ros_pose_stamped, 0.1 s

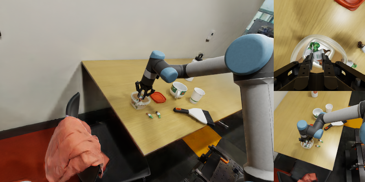R 692 -98 74, 0 1 -100, -96 -28 0, 19. Camera 296 644 661, 42 -71 -56, -71 -64 29
pose: {position: {x: 0.6919, y: -0.0982, z: 0.0739}, orientation: {x: -0.801, y: 0.599, z: 0.001, w: 0.003}}
gripper: {position: 0.0192}

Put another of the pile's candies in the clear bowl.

pose: {position: {x: 0.6906, y: -0.0976, z: 0.0618}, orientation: {x: -0.801, y: 0.598, z: 0.003, w: 0.003}}
gripper: {position: 0.0003}
